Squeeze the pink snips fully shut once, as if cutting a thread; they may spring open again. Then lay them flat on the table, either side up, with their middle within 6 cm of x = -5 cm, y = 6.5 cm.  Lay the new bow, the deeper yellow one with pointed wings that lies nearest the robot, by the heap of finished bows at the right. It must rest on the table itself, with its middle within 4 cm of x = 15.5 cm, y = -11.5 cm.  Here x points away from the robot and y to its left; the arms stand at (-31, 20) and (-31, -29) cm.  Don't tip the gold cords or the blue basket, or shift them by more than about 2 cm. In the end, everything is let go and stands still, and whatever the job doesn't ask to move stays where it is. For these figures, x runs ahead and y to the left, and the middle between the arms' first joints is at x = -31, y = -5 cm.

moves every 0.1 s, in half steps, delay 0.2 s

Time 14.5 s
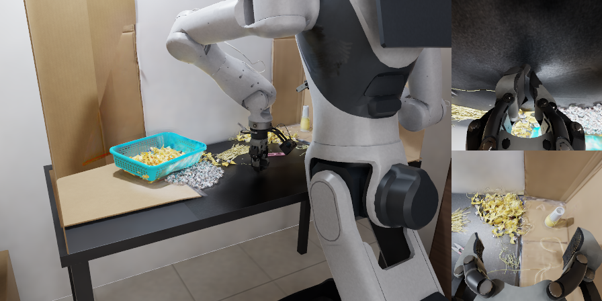C520 R580569636452557566579496561121e649566534 L526623550500600501454501411000e473509520

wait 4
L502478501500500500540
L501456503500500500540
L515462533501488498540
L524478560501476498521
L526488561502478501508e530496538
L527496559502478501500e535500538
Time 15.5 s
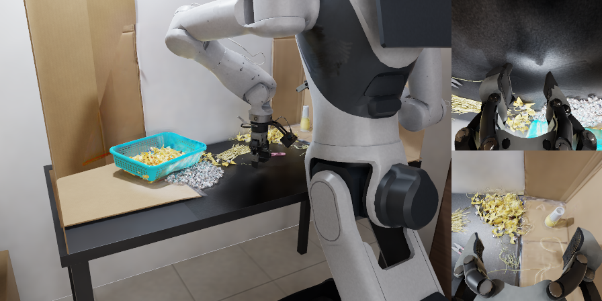C520 R580569636452557566579496561121e649566534 L528617555500600500462500408049e474507523

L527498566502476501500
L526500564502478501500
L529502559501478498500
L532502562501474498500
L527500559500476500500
